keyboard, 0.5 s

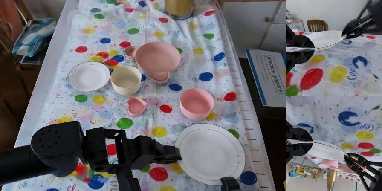R 220 658 252, -3 52 86, -16 -85 51, 4. L 94 661 329, 85 50 18, -49 87 -9, 3. Camera 699, 0 77 64, 100 0 0

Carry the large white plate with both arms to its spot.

R> d2 f7 x4 L> d1 f7 x3
